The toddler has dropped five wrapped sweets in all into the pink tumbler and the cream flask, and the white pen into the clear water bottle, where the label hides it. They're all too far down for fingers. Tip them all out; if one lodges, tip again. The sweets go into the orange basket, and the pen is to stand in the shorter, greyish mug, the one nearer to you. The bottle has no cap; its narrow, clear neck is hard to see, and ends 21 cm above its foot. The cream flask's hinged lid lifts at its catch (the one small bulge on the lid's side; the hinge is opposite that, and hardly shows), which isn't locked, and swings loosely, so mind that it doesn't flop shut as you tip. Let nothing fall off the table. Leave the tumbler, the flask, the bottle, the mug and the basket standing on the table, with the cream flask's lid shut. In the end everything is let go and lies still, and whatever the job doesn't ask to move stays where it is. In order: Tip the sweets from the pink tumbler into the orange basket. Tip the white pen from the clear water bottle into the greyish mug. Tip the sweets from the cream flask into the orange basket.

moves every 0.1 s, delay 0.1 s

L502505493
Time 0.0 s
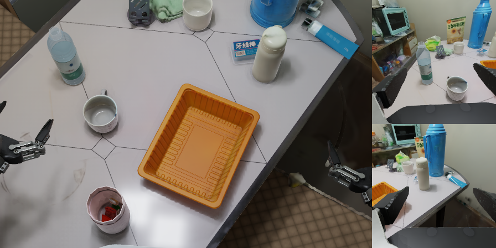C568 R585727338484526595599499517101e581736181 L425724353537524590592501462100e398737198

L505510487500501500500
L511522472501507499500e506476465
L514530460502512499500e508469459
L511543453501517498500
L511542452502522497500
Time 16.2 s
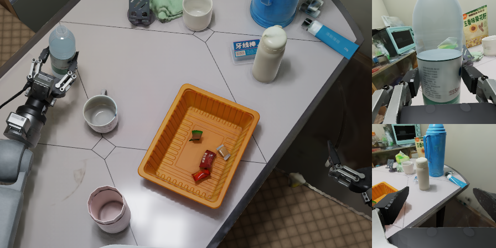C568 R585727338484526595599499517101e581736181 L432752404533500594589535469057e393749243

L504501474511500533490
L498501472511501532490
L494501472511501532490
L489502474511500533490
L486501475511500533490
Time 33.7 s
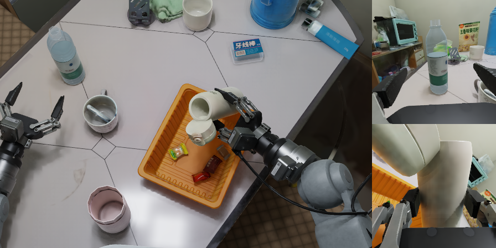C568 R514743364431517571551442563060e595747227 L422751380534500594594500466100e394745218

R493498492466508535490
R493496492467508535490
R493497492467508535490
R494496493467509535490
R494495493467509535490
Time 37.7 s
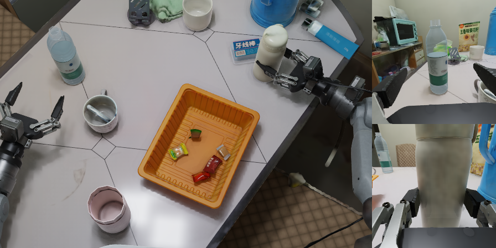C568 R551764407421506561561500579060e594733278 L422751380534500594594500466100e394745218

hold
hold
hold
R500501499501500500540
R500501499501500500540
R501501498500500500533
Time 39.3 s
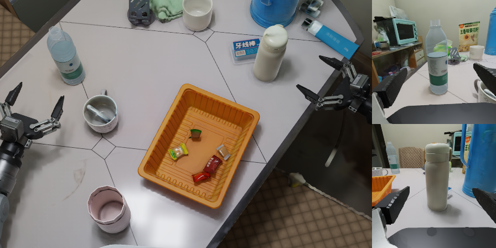C568 R573754390421505561561501579100e609729262 L422751380534500594594500466100e394745218

R502499497
hold
hold
hold
hold
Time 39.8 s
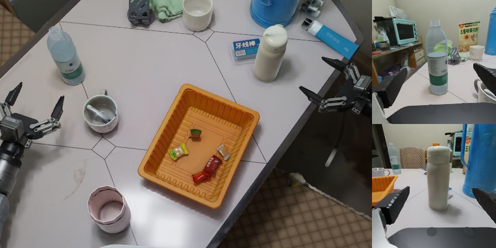C568 R574754389421505561561500579100e610728260 L422751380534500594594500466100e394745218

hold
hold
hold
hold
hold
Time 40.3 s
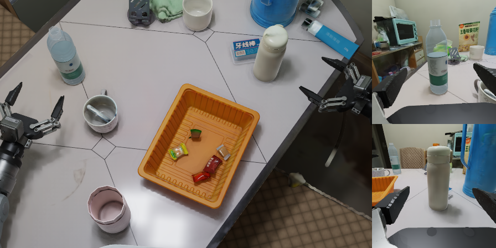C568 R574754389421505561561500579100e610728260 L422751380534500594594500466100e394745218

hold
hold
hold
hold
hold
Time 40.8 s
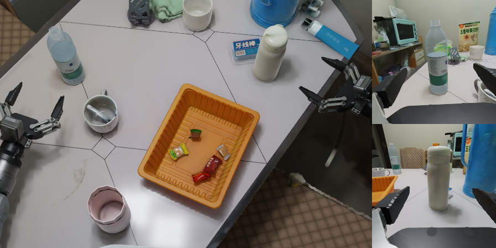C568 R574754389421505561561500579100e610728260 L422751380534500594594500466100e394745218

done
